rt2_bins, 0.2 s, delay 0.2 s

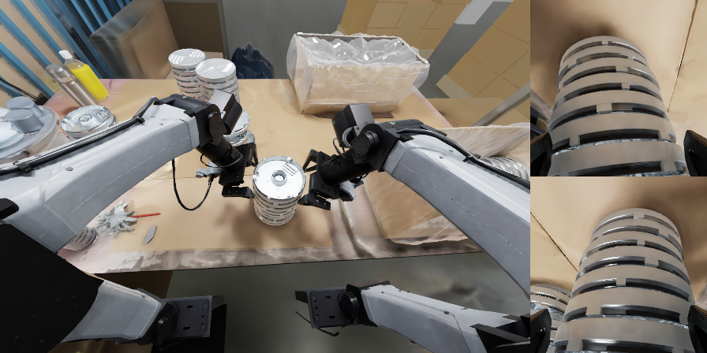R 279 -131 142, 20 41 -89, -97 24 -10, 98. L 302 12 142, 0 -47 -88, 98 -16 9, 97. Camera 52 2 548, 54 -5 -84, -6 -100 3

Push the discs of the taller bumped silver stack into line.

0 128 134 131 134 126 131 0 125 122 131 121 129 124 0
